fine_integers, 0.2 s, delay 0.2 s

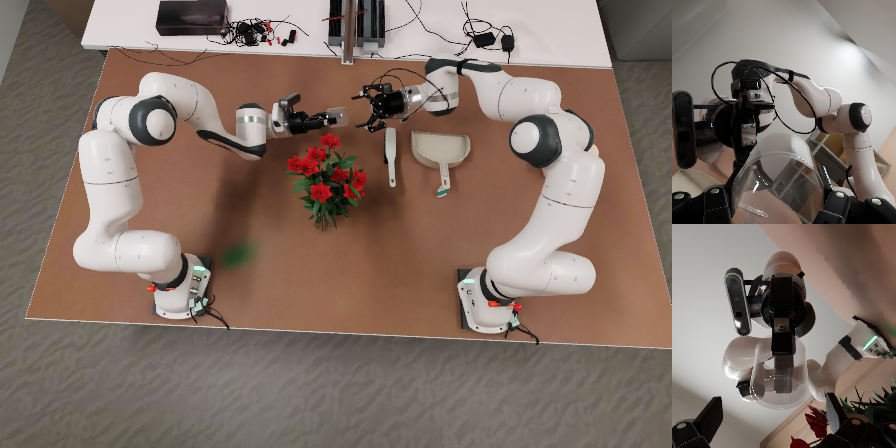R 522 -43 250, -34 94 4, -66 -21 -72, 88. L 506 11 240, -4 -94 33, -74 25 62, 62. Camera -184 -8 1227, 31 1 -95, 5 -100 1
52182,-4281,25016,-15631,3322,8819,8824,50590,1096,23956,11436,-5507,7037,6226

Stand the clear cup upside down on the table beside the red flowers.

51300,-1033,24282,-15805,3448,8684,8837,50592,1095,23955,11434,-5500,7036,6190
